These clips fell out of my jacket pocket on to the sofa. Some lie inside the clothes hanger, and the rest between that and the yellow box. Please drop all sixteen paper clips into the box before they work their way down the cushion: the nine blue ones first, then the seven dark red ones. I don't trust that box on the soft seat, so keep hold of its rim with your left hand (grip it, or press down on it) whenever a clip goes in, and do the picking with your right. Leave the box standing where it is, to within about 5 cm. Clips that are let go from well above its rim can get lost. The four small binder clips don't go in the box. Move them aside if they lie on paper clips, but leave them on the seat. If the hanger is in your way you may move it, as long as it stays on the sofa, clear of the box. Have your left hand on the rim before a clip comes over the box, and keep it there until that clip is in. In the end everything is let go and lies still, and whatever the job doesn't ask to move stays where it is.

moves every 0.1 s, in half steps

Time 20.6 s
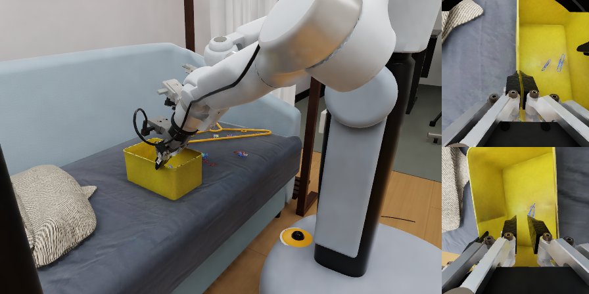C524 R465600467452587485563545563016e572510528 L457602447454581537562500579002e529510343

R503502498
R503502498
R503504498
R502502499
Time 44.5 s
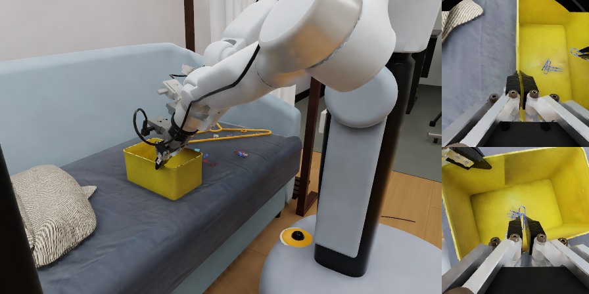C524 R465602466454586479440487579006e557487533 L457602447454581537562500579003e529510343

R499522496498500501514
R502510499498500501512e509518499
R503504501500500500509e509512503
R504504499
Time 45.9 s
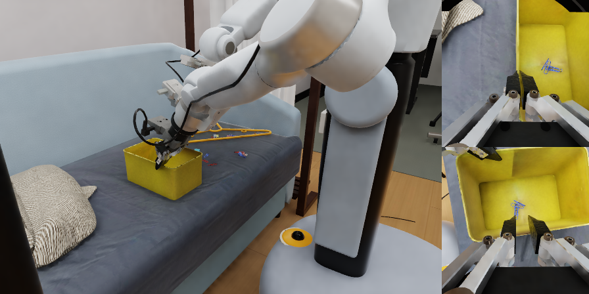C524 R470594470465591478429489570017e556479537 L457602447454581537562500579003e529510343

R536492604515476487500
R550540621519474482500
R547556613521470478500
R546566609521470478500
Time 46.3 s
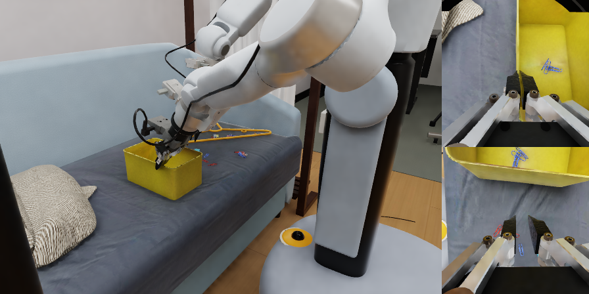C524 R479600488480596482417493555017e555470539 L457602447454581537562500579003e529510343

R542566602519472482500e494518485
R541564594516476484500e502532489
R540562579511480485500
R529544555509486489500
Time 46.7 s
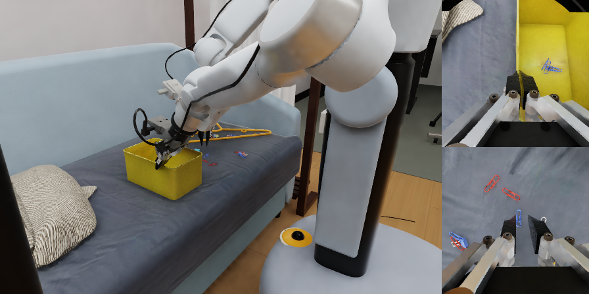C524 R488613508495600491407499537017e554474536 L457602447454581537562500579003e529510343

R517526535507492493500
R506512513503496498500e508520502
R503504505e509516506
R502500496
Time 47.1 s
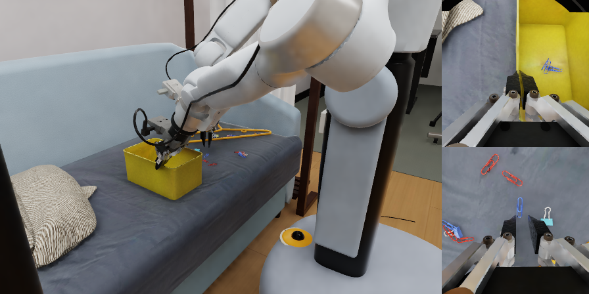C524 R490616512497600494406499534017e554477536 L457602447454581537562500579003e529510343

hold
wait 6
R498518494
R496534488
R499536488
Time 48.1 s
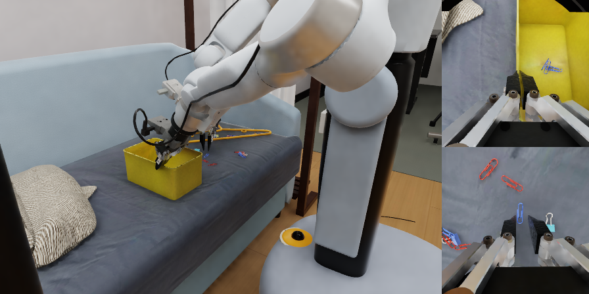C524 R489619509497600493406500534017e554480534 L457602447454581537562500579003e529510343

R502528496e510538490
R501518504e513534498
R501514497
R500510500
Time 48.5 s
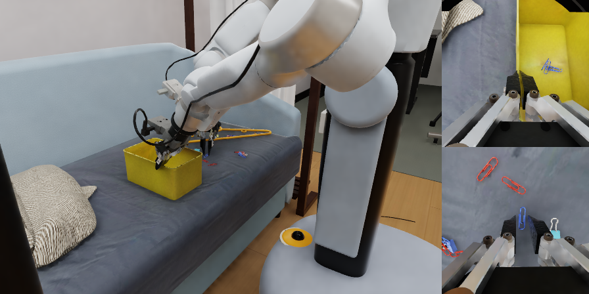C524 R489622509497600493406500534017e556485533 L457602447454581537562500579003e529510343

R499508503
R498506501500500500483
R500504500500500500483e510520500
R500504500500498500490e512520504
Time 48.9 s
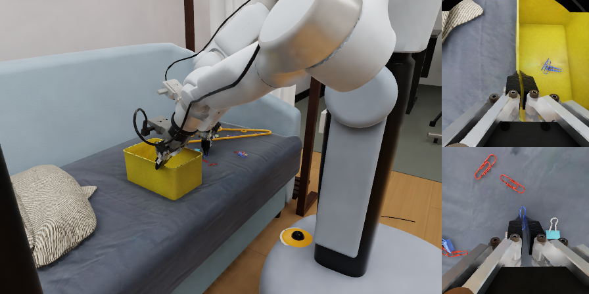C524 R489623510497600494406500534006e556486533 L457602447454581537562500579003e529510343

R501502497499502498494
R502494499500500500494
R501486502500498500494
R501468504
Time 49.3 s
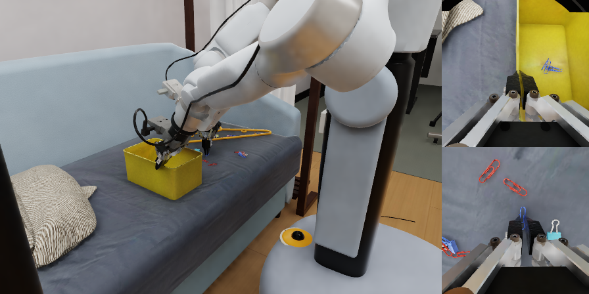C524 R490621509498600493406500534006e557486534 L457602447454581537562500579003e529510343

R497456507e516486530
R497460502e518492526
R495470496
R496484501
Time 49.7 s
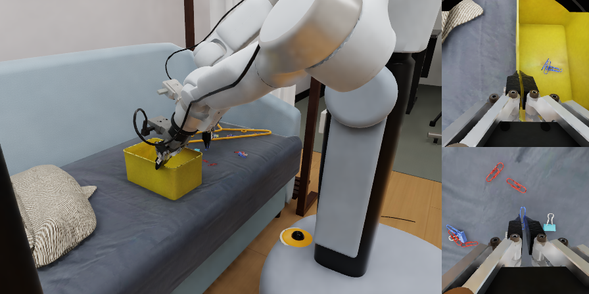C524 R490615509498600493406501534006e559484538 L457602447454581537562500579003e529510343

R495492503
R496496505
R496496505
R496496505
R495496503
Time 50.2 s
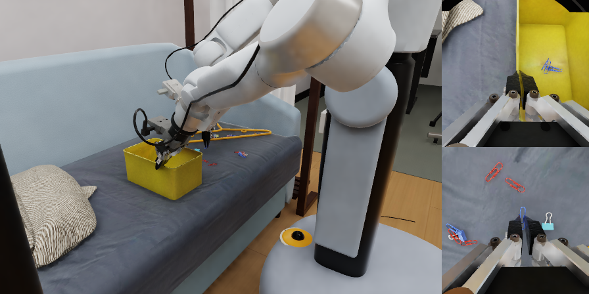C524 R489615509498600493406500534006e559483538 L457602447454581537562500579003e529510343

hold
hold
hold
hold
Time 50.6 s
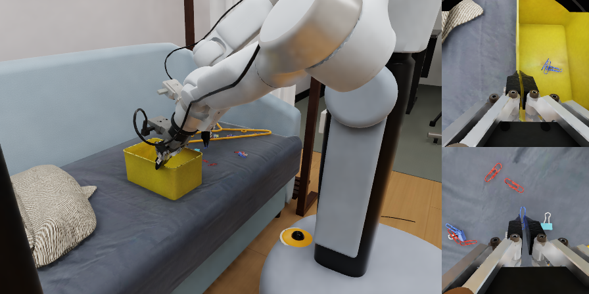C524 R489614509498600493406500533006e559483538 L457602447454581537562500579003e529510343

R498488497498504501494
R494474492498506504494
R485438474494510509494
R475408461491514511494
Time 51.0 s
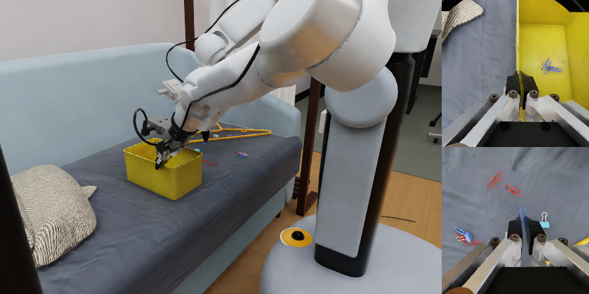C524 R488607507494599491408498540006e562480543 L457602447454581537562500579003e529510343

R467386450489518515494
R466378444487520516494
R464390423485522517494
R458404408485522520494
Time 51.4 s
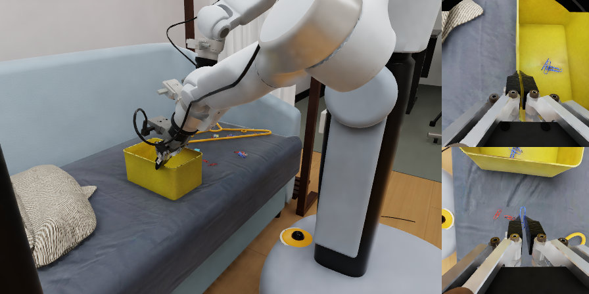C524 R480585493480597483418493556006e564473548 L457602447454581537562500579003e529510343

R457442396491518518494
R455474383490518517494e454488459
R464514391490516514494
R468538412489516512494
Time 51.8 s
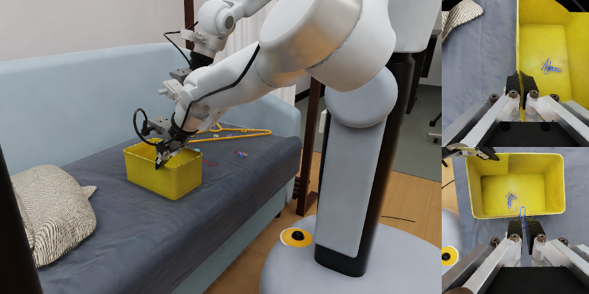C524 R471580475467592481427487567006e558470543 L457602447454581537562500579003e529510343

R477566443490516510494
R482576467490514510494e494558467
R484582484491514508494e498554470
R487586492493514507494
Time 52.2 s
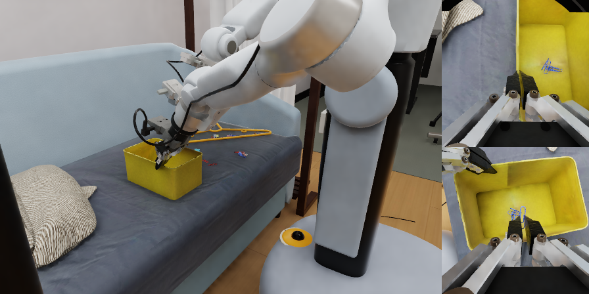C524 R466593467458588478435488575006e558483537 L457602447454581537562500579003e529510343

R493570493496510505494
R497552495498508504494
R495524496499504503518
R501510497500500500518
